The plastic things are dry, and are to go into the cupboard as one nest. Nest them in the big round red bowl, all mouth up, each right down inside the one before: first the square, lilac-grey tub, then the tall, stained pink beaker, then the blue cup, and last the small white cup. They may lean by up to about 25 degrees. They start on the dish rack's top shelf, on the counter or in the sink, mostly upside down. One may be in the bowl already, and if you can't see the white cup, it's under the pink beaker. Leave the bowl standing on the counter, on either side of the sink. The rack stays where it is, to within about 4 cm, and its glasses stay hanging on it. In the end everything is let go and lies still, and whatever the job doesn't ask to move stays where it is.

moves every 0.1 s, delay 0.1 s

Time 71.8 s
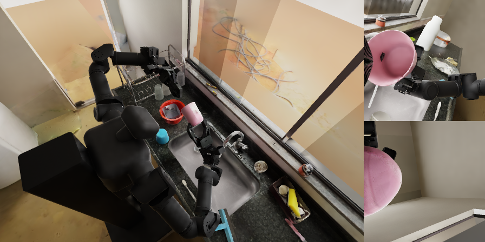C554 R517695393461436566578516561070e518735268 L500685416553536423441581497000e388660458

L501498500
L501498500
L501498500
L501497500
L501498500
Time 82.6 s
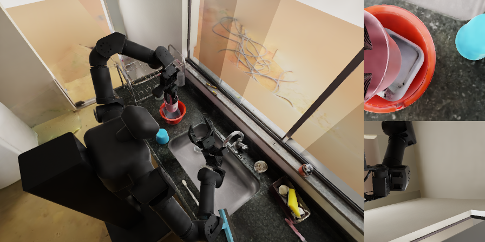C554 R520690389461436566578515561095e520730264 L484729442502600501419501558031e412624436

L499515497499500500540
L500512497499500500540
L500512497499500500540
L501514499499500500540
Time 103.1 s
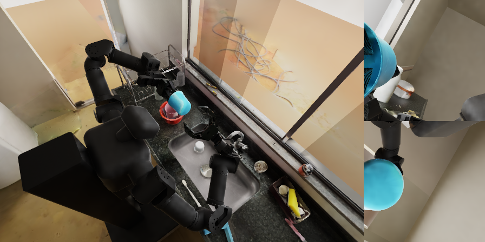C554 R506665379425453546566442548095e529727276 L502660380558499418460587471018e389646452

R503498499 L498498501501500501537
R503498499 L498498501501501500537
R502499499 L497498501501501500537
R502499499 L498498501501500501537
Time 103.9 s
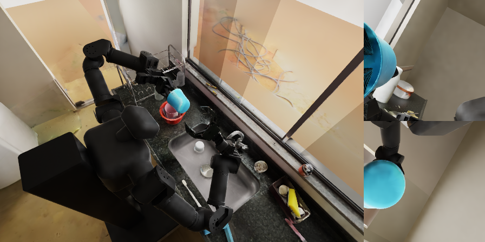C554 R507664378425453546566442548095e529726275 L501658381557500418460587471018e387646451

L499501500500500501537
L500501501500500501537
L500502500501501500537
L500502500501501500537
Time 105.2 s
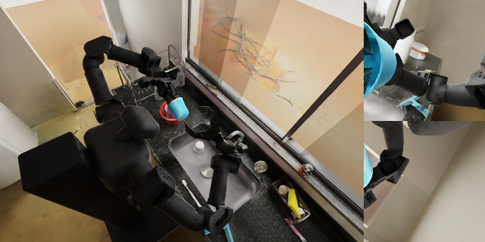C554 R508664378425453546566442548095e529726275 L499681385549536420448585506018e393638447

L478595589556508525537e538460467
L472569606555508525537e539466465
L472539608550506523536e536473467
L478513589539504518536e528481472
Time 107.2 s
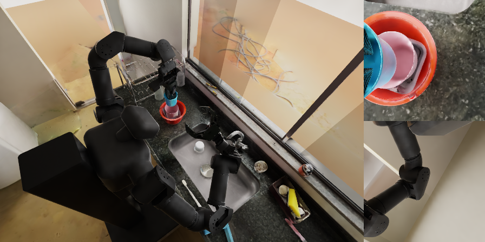C554 R508664378425453546566442548095e529726275 L484720443502600502430500571018e415619428

L500510498500500500536
L500510497500501500536
L500512497500501500536
L499515497499500501536
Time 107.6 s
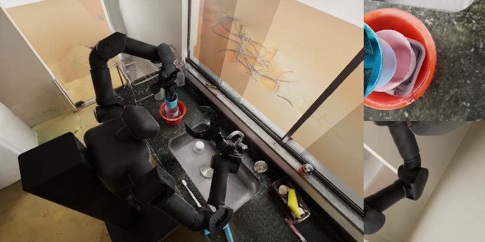C554 R508664378425453546566442548095e529726275 L484725442502600502430500571018e415620430

L500515497499500500536
L500510497500500500536
L499510497500501500536
L500513499500501500536
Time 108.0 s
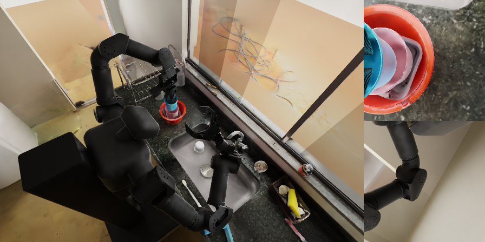C554 R508664378425453546566442548095e529726275 L484730442502600502430500571018e417621431

L500515498499500501536
L500515498499500501536
L500510499500501500536
L499510498500501500536
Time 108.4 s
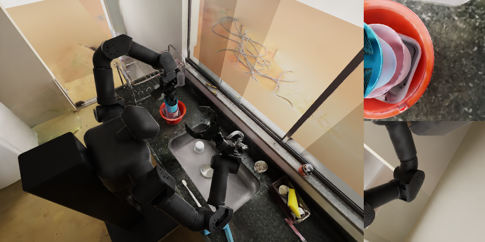C554 R508664378425453546566442548095e529726275 L484735442502600502430500571018e418622433

L500512498499500500536
L499515498499500500536
L500516499500500500536
L499510498500500501536
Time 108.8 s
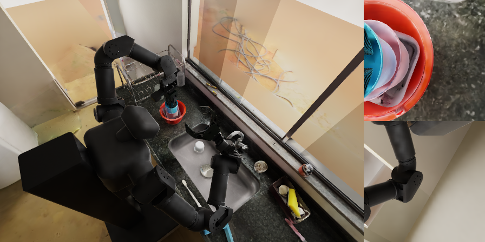C554 R508664378425453546566442548095e529726275 L484740442502600502430500571018e420624434

L499510498499500501536
L500513499499501500536
L500515499500501500536
L499514498500500500536
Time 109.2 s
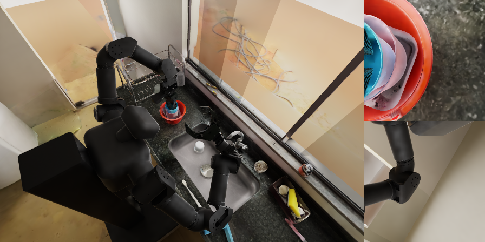C554 R508664378425453546566442548095e529726275 L484745442502600502430500571018e422625436

L499514498499500500536
L499515498499500500536
L499510499500500500536
L498506499500500501536
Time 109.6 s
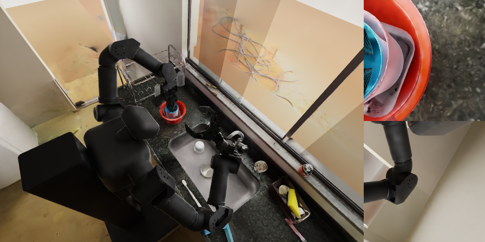C554 R508664378425453546566442548095e529726275 L484750442503600502430501571018e423627438

L499505499500500500536
L500504499500500500480
L499502499499500501480
L500501499499500500484
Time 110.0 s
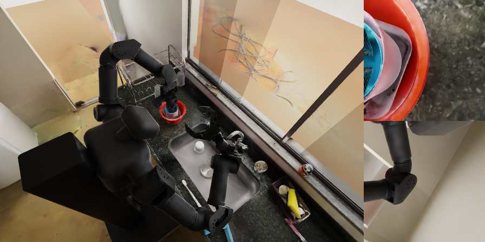C554 R508664378425453546566442548095e529726275 L483752442502600502430500571009e424628438

hold
hold
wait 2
L500494500
L500488500
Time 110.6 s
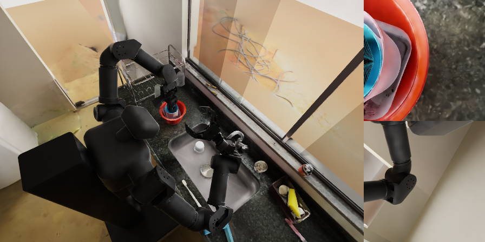C554 R508664378425453546566442548095e529726275 L483752442502600501430501571000e424628438

L500490502
L500489504
L499487503
L500484503
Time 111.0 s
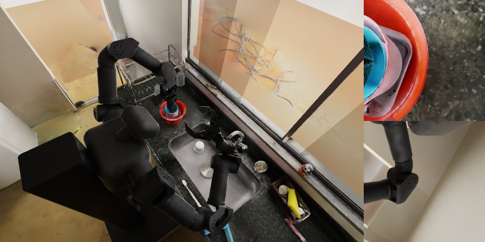C554 R508664378425453546566442548095e529726275 L484747441503600500430502571000e422626437

L499484503
L499488504
L499488504
L499486503
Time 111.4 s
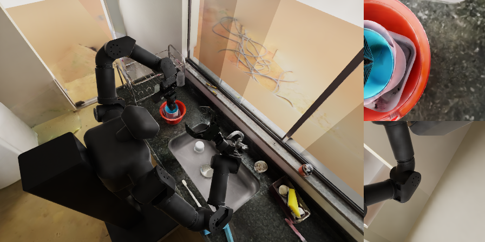C554 R508664378425453546566442548095e529726275 L484742441503600500430502571000e420624435

L500484504
L500485504
L499485503
L499484503
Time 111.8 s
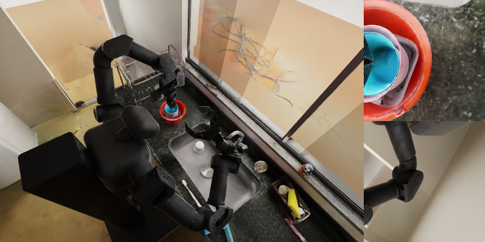C554 R508664378425453546566442548095e529726275 L484736441503600500430502571000e418623434

L499484504
L500487504
L499493504
L499498503
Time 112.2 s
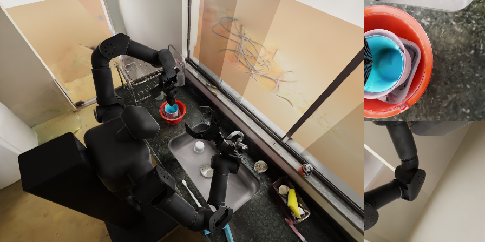C554 R508664378425453546566442548095e529726275 L484731441503600500430502571000e417621432

L498500503
L498500503
L499500503
L499500502
hold
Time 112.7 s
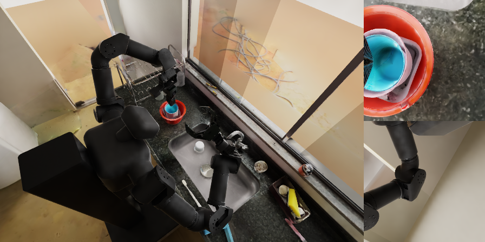C554 R508664378425453546566442548095e529726275 L484730442503600500430502571000e416621432

hold
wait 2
R498502501500500499500e500500500
R494507504499500497500e501500501
R489515507498499494500e501500503
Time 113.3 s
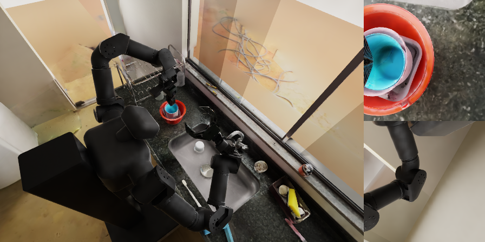C554 R507664378425454547565441548095e529726275 L484731442503600501430501571000e417621432

R484522510496499491500e501501505
R480529513495499488500e501502507
R476536514495498486500e502501508
R474543515494497484500e502501510
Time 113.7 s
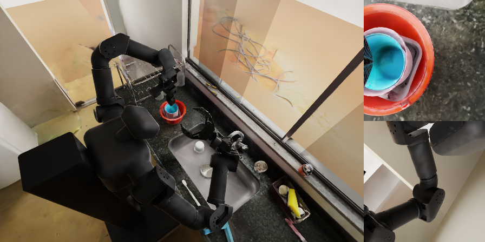C554 R500676383418469548555435552095e530726277 L484731442502600501430501571000e417621432

R474550515493497482500e502501511
R475555516493497480500e502501512
R477561515492497478500e503501513
R481565514491497476500e503500513
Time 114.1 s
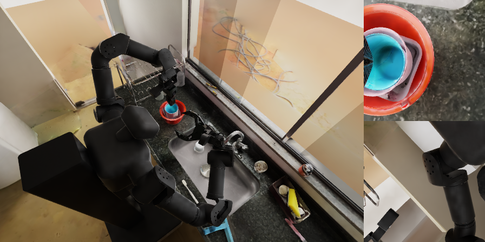C554 R490699389412499547533428561095e531727282 L484731442503600501430501571000e417621432

R486569512491497475500e503500514
R492570510491497474500e503500515
R498571508490497474500e503500515
R505569507491497473500e503499516
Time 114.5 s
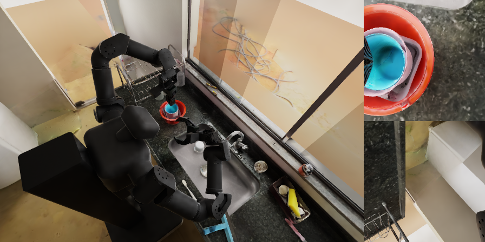C554 R485729393418539541502430572095e532727287 L484731442503600501430501571000e417621432

R511567505491497472500e503499516
R518562503491498472500e503498516
R524556502491498473500e502498515
R529550502492498473500e502498515
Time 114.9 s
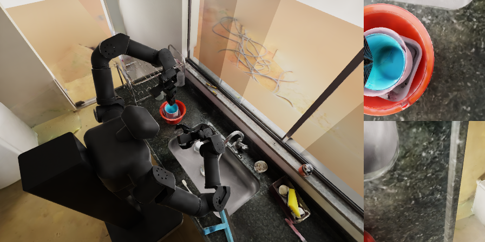C554 R492758395441575531473446580095e533726293 L484731442503600501430501571000e417621432

R532544502493499473500e502497515
R535536501494499474500e502497513
R536529501494499476500e502497513
R536522502495500477500e502497513
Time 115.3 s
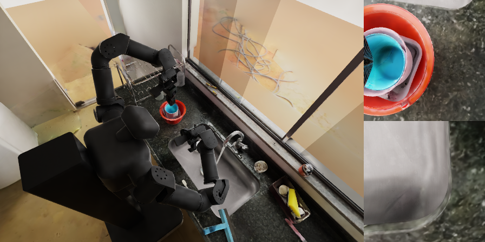C554 R508776395476595521455470584095e534725298 L484731442503600501430501571000e417621432

R534516503496500478500e501497512
R531510503497500481500e501497511
R527506503498500484500e501497509
R524503503498500486500e501497508
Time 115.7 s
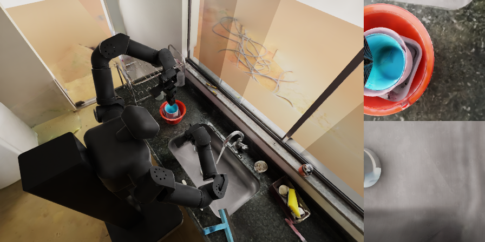C554 R522783396506599516449489585095e534724302 L484731442503600501430501571000e417621432

R519501502498500488500e500498507
R513500503499500492500e500499505
R506500502500500496500e500499503
R503500501e500499501
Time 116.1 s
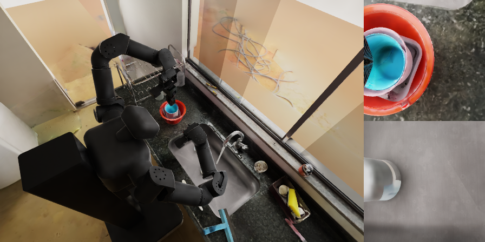C554 R530783396521597514448499586095e534724305 L484731442503600501430501571000e417621432

hold
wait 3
R502502500
R504505500
R505511500499500500489
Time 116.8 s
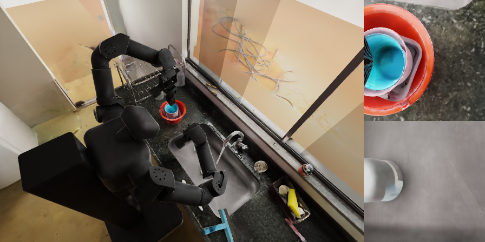C554 R531784397521597514448499585095e534723305 L484731442503600501430501571000e417621432

R505514501499500500489e504494502
R502512502500500500491e505493502
R504510501500500499495
R504512501
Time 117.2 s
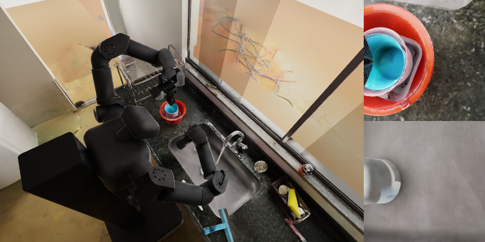C554 R532788397522597514448499585084e535722305 L484731442503600501430501571000e417621432

R502509501
R499506500
R499505500
R499504500500500501460e502496501
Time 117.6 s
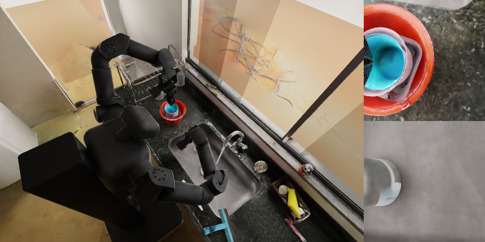C554 R533791398522596514448499586084e535722305 L484731442503600501430501571000e417621432

R499502500500500500460e502496501
R501499500500500499460
R500499500500500500460
R500500500499500500460
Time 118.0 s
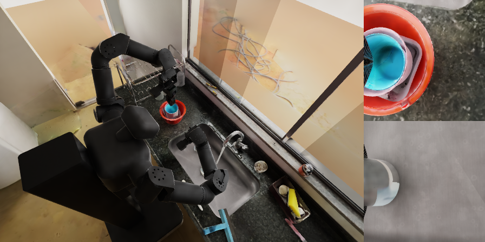C554 R533792398522596514448499585056e536721306 L484731442503600501430501571000e417621432

R500500500500500500460
R499500500500500500460
R499494500
R499489500
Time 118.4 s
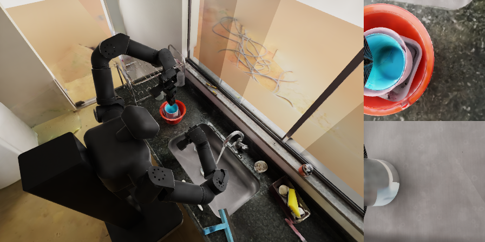C554 R533792397522597514448500586056e536721306 L484731442502600501430501571000e417621432

R500489501
R501489501
R501487500
R502483501e508487501
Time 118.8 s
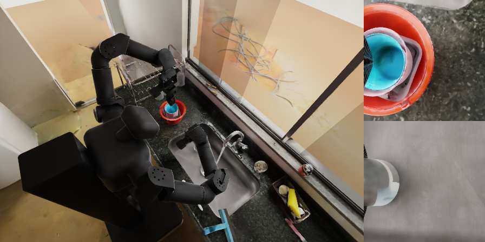C554 R533788397522597513448500585056e537720306 L484731442502600501430501571000e417621432

R502483501e508485501
R503483501
R501485501
R501491501
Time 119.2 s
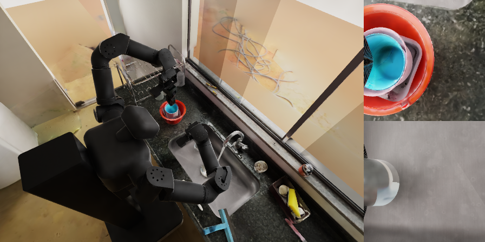C554 R533781397522597513448500586056e539716306 L484731442502600501430501571000e417621432

R501496501e503494500
hold
hold
hold
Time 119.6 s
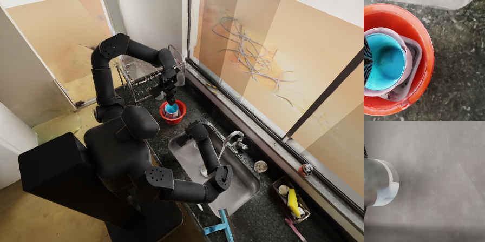C554 R533780397522597514448500586056e539714306 L484731442502600501430501571000e417621432

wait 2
R498501499500500502490e501499498
R493503497501499506490e501499493
R487505493503499510490e502499486
R480505489504499515490e502499479
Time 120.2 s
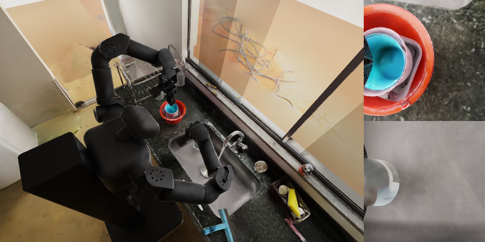C554 R530780397516598516448495585056e540714304 L484731442502600501430501571000e417621432

R472503486505499520490e502498474
R467497485506501524490e502497469
R464489485508502527490e501496465
R463477487511504530490e499494461
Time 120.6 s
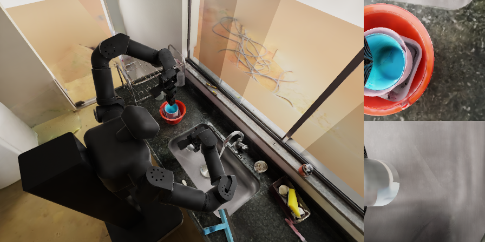C554 R516779393483595525453470583056e541712293 L484731442502600501430501571000e417621432

R465464488512507532490e497492458
R471452490514509532490e496489457
R478440493515511532490e494487457
R490431495515513532490e491486458
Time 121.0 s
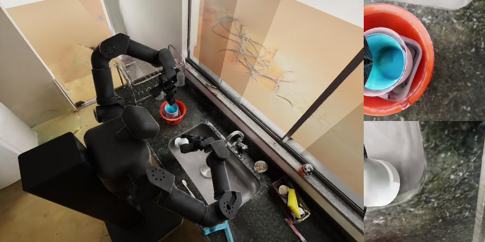C554 R501760390445570546484437576056e540709277 L484731442502600501430501571000e417621432

R502424497516515531490e490484460
R514422497516517529490e488482462
R524423495515518527490e487482465
R532428493514517524490e487482469
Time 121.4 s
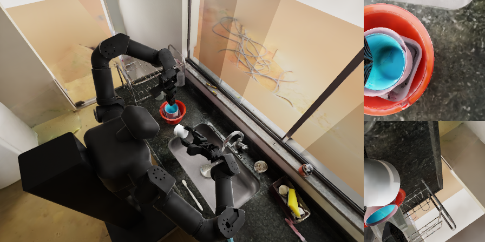C554 R502726390436525573533424556056e536702262 L484731442502600501430501571000e417621432

R536436492513516521490e488483474
R536446492511515518490e489485478
R532458491509512514490e490487483
R525470491506509510490e492490487
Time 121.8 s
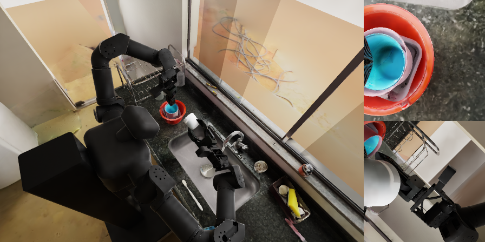C554 R517699388452493587566431530056e532696252 L484731442502600501430501571000e417621432

R515484494503506506490e495494492
R505495498501502502490e498498497
hold
hold
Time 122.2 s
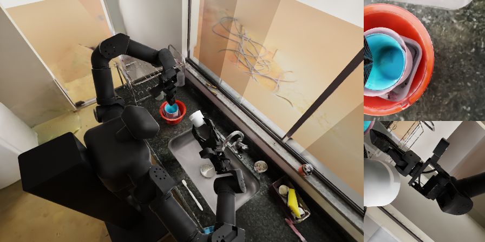C554 R522692386459486590572435522056e530693249 L484731442502600501430501571000e416622432

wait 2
L503500490496499499500e499502502
L514498464484497494500e496507511
L528488434468494488500e490515521
L539469417457491483500e486522528
L547444420452488479500e482527531
